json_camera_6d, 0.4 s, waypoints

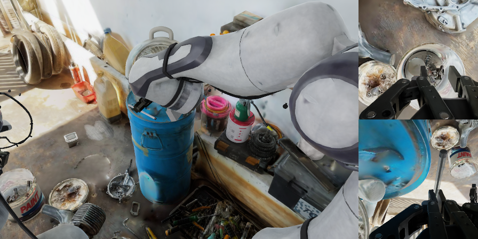R -142 -39 846, -56 38 74, -47 59 -66, 7. L -728 207 968, -6 91 42, -100 -4 -7, 36. Camera 1150, 2 -74 -67
{"right": {"position": [-0.142, -0.039, 0.846], "rotation": [0.687, 0.710, 0.151, -0.465, 0.590, -0.660], "gripper": 0.007}, "left": {"position": [-0.728, 0.207, 0.968], "rotation": [0.048, 0.419, -0.907, -0.997, -0.035, -0.069], "gripper": 0.036}}

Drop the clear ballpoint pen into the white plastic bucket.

{"right": {"position": [-0.194, -0.032, 0.841], "rotation": [0.633, 0.671, 0.386, -0.275, 0.662, -0.698], "gripper": 0.000}, "left": {"position": [-0.654, 0.162, 0.929], "rotation": [-0.010, 0.515, -0.857, -0.973, 0.193, 0.127], "gripper": 0.036}}
